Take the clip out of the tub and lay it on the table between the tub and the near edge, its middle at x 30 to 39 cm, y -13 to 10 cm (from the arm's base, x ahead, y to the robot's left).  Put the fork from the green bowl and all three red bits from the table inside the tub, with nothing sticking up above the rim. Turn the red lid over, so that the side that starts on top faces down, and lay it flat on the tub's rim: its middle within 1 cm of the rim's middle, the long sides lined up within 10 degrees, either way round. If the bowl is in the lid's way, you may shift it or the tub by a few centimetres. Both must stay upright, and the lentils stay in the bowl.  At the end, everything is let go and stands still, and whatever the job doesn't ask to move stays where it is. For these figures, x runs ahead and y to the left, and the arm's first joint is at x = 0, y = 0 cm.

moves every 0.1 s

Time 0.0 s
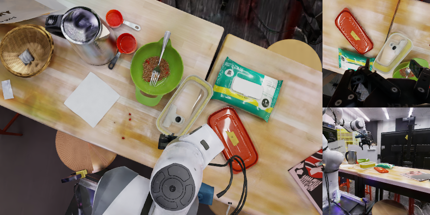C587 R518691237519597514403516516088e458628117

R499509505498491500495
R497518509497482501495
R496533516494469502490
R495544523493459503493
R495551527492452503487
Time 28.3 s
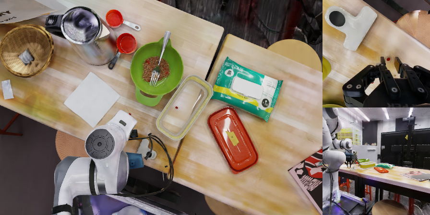C587 R462747236501600500401501484028e464624131

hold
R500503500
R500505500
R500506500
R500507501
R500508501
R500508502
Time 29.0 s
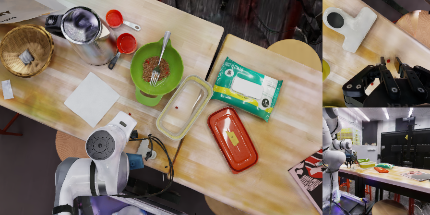C587 R462748236501600500401501484028e464624131

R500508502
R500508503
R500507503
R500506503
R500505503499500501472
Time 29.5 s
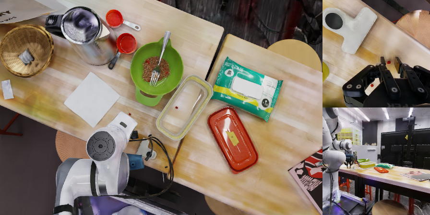C587 R462749235501600500401501484026e464624131

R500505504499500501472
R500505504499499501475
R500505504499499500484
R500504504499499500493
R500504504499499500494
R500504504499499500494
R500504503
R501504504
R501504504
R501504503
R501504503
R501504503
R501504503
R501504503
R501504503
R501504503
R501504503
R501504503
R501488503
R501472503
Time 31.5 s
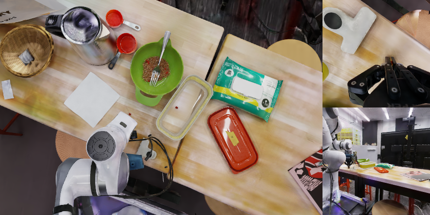C587 R462749236500600501401501484006e464624131

R504446505
R507423504499498500494
R529425513499491500494
R550436520499484500494
R571458528498479499494
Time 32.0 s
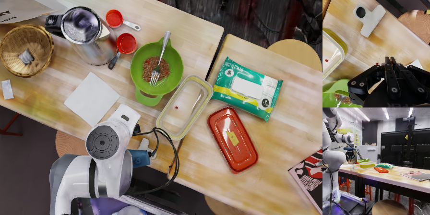C587 R468728242499600503403500477006e466625126

R582475533497477498494
R586486538496476498494
R586491541495475498494
R586492543495475497494
R586492544495474497494
